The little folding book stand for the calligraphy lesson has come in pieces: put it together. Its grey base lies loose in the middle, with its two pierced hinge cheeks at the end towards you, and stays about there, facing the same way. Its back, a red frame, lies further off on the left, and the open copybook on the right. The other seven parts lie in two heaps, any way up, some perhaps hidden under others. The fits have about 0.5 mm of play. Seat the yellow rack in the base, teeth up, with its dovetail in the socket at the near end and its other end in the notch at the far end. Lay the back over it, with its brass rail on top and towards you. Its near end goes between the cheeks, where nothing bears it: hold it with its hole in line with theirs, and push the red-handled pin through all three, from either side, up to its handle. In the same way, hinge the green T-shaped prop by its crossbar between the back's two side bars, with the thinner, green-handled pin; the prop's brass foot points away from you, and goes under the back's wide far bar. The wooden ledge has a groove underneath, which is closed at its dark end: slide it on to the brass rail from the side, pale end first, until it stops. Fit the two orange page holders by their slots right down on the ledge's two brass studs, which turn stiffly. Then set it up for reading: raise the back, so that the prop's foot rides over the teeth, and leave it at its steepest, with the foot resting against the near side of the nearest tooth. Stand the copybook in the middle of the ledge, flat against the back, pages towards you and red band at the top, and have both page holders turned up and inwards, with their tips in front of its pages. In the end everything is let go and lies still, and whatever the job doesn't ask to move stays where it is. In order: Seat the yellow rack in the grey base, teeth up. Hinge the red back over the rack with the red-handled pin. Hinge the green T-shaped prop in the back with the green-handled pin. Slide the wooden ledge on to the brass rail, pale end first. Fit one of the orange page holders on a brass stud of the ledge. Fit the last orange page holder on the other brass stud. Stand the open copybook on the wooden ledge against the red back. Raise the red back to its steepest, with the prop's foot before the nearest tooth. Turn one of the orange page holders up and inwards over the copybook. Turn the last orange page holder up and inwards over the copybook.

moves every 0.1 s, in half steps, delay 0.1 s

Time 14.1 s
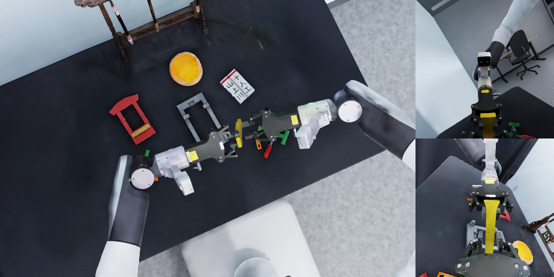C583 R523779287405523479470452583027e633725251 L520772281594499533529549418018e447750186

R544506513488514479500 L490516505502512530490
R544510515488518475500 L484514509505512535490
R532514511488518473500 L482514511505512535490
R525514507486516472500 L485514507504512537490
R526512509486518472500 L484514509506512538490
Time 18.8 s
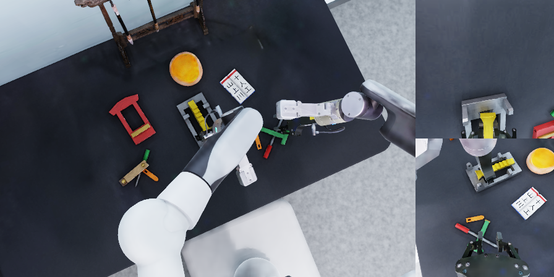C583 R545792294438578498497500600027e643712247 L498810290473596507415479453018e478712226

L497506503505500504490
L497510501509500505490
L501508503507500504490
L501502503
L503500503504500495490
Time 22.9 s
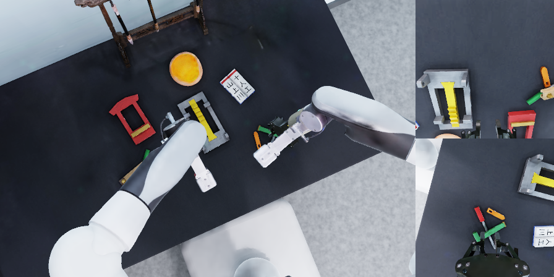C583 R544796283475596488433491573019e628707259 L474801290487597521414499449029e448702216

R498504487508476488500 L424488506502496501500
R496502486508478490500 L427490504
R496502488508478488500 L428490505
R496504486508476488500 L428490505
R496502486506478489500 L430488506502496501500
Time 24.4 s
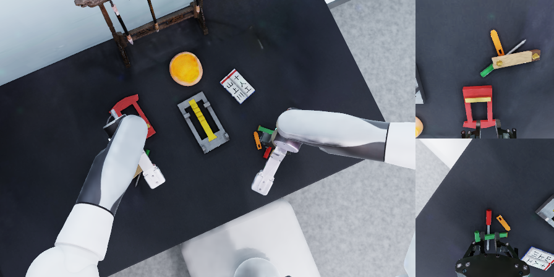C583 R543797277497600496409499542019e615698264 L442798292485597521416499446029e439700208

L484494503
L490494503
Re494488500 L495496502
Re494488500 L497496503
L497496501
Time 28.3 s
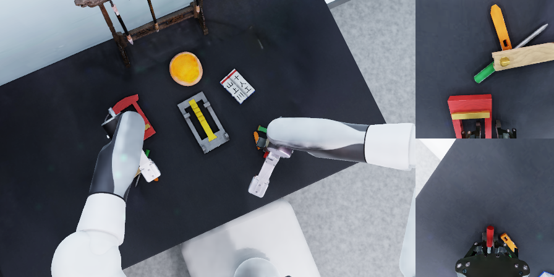C583 R542815277498600497409500540012e608704266 L437814296485596522417499445029e447711214

R500500500500500500489
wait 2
R510500484
R521500469
R530498462
R532498462
R528482467
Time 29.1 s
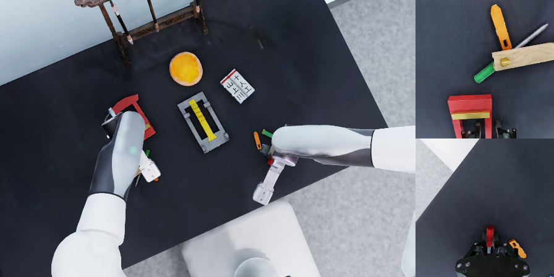C583 R546815271498600497409500540012e612703265 L437814296485596522417499445029e447711214

R524466474
R516448497500490500490
R512438515500482500490
R510456531502474501490
R513480536504466501490
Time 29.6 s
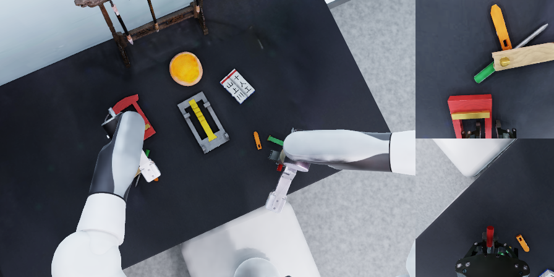C583 R550806268499600495405501531012e618698263 L437814296485596522417499445029e447711214

R519494536502464501490
R517496536500466500490
R517498537502466501490
R515498537502464501490
R516498533500464500490
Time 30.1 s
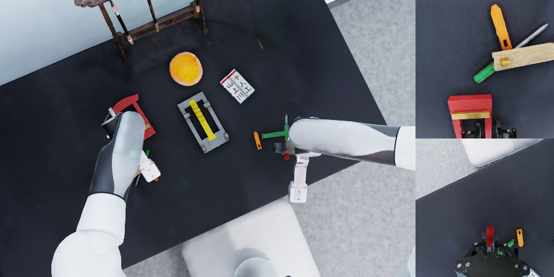C583 R554804276500600496400500498012e619695263 L437814296485596522417499445029e447711214

R515498535502466501490
R515500535502466501490e504508499
R515500535500464500490e504510499
R516502533500466500490
R517500531500466500490
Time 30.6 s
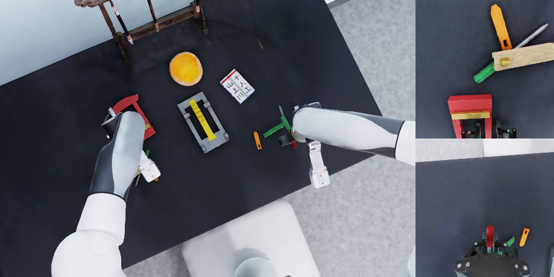C583 R558804284501600496406500465012e620696263 L437814296485596522417499445029e447711214

R515500530500464500490
R514500532500466500490
R513500530500466500490
R512500532500464500490
R515506530500464500490
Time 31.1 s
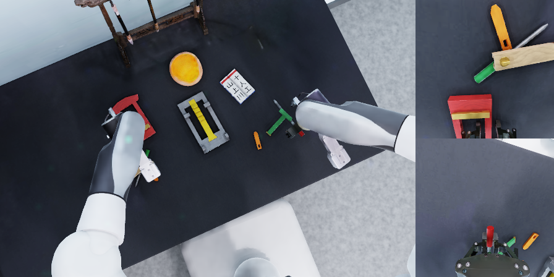C583 R562804292502600497423500436012e619697263 L437814296485596522417499445029e447711214

R515512530500466500490
R511524517499480502490
R504530506e478492507
R503528499e474484508
R502516505501498496490
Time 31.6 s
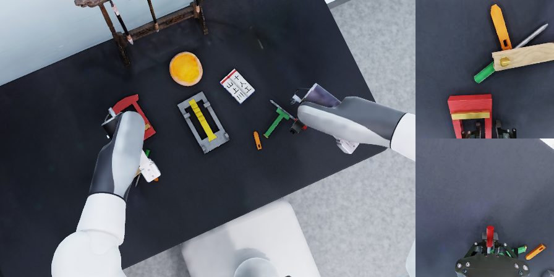C583 R565810296502600497437499422012e618700263 L437814296485596522417499445029e447711214

R500512506
R499514502
R502516501
R500516500
R500514500
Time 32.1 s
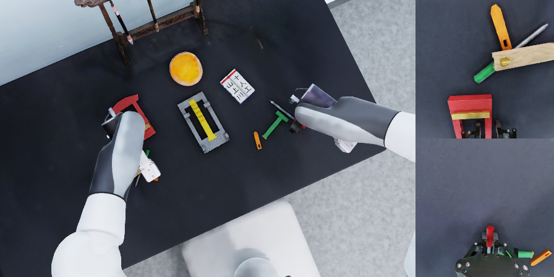C583 R565813297503600498437500422012e615700264 L437814296485596522417499445029e447711214

R501510498
R500504500
hold
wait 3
R500500500500498500514
R500500500500498500511
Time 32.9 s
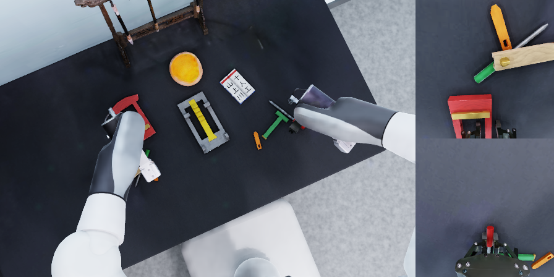C583 R565815297503600498438500422012e614701264 L437814296485596522417499445029e447711214

R501500498500500500509
hold
hold
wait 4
R502464501501500503500
R502428501501502504500
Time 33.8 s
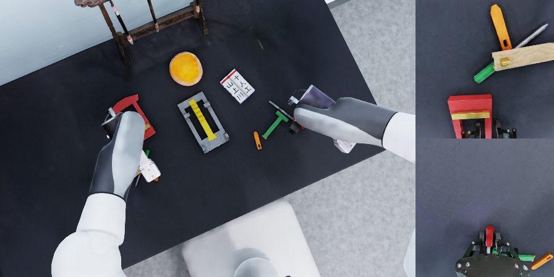C583 R565814296503600497438500421021e616700264 L437814296485596522417499445029e447711214

R503432503509510516500
R507454498516516527500
R519478488514520532500
R517488489514520532500
R519494488515520530500
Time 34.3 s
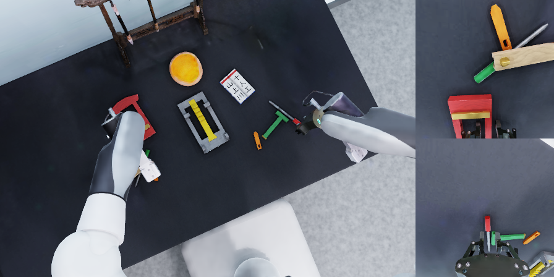C583 R566803295484598508430494428021e633696256 L437814296485596522417499445029e447711214

R518494485515520530500
R515500488496550524500
R509502492477578517500
R502500501473584516500
R502502501473584516500
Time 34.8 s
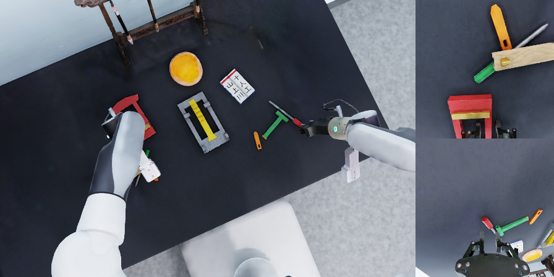C583 R569802294469594518409476467021e646699246 L437814296485596522417499445029e447711214

R503502499473584516500
R501502498473582516500e510520491
R503502499471582516500e510520491
R502504494471584516500
R501502496471584516500
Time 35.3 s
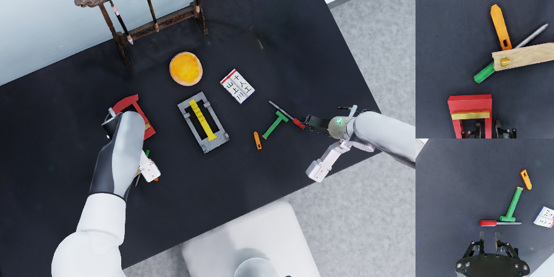C583 R568802294469593518415464539021e648702244 L437814296485596522417499445029e447711214

R501502496471584516500
R502502501473584516500
R501502498473584516500
R501502498473584516500
R498500499471582516500
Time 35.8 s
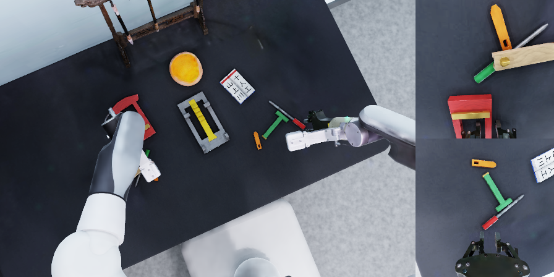C583 R569802294469593518484476596021e649705243 L437814296485596522417499445029e447711214

R501502498471582516500
R501502503473584516500e506528489
R508502494489554520500e523518470
R515504488505524523500
R520504484509516522500
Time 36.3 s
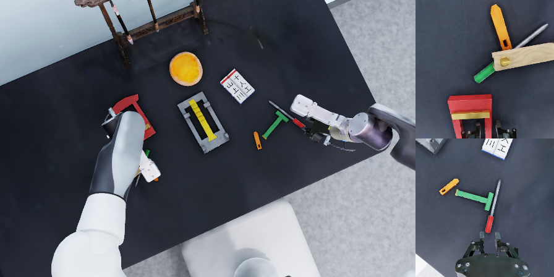C583 R568801294465591522546496589021e652709239 L437814296485596522417499445029e447711214

R519500488509516522500
R518502485509514522500
R518502485510514520500
R515504488504510512500
R512504489504510512500
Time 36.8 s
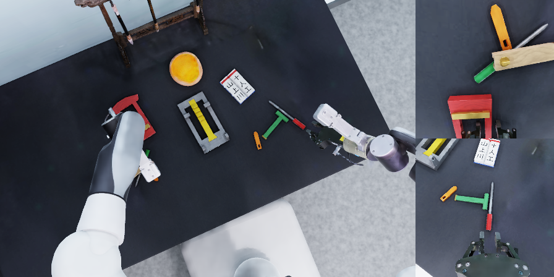C583 R572800292451580536557498582021e659705229 L437814296485596522417499445029e447711214

R510498491509512518500
R513504487506510515500
R510506491501504504500
R503504497
hold
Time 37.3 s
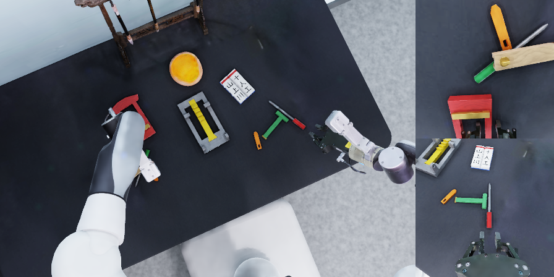C583 R573800290446573542562500578021e660704225 L437814296485596522417499445029e447711214

hold
hold
R485520514
R473536524
R468538521
R474532514
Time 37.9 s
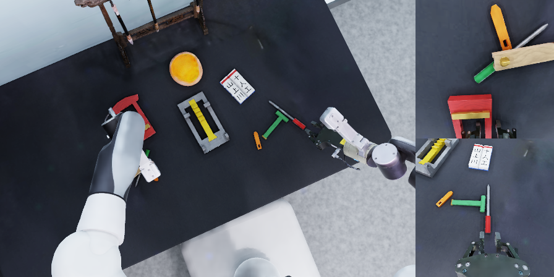C583 R570804293447573543562500578021e658707229 L437814296485596522417499445029e447711214

R479528512
R482522511
R487518508499498502500
R490514505
R490514503
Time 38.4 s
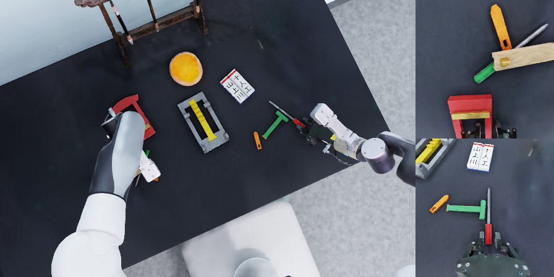C583 R566810296446573542562500578021e654712235 L437814296485596522417499445029e447711214

R488512504
R490512505
R490512505
R492510504
R496506501
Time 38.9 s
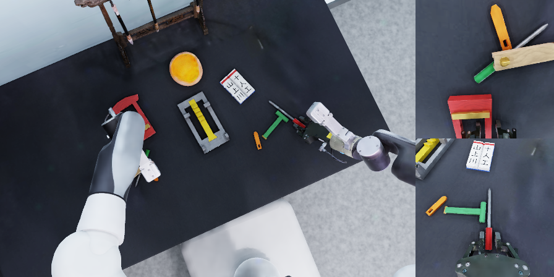C583 R564813298446573542562501579021e653714237 L437814296485596522417499445029e447711214

hold
hold
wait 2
R498500499500500500479 L500500500500500500471
R498500499500500500479 L500500500500500500471
R498500499500500500487 L500500500500500500482
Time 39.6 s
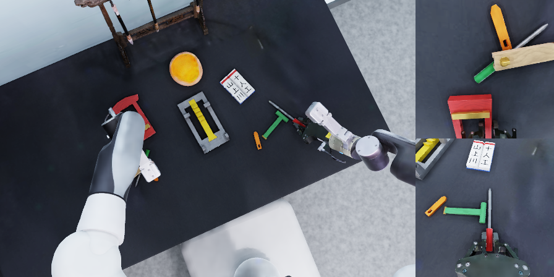C583 R564813298446573542562501579013e652714237 L437814296485596522417499445015e446711214

R498500499500500500489 L500500500500500500489
R498500499500500500489 L500500500500500500489
R500500500500500500489 L500500500500500500489
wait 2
R498466499500498500490 L504464499
R496432501500496500490 L506428500
R490434511504488501490 L528428505503500497490
R486458516504478501490 L554454504505502498490
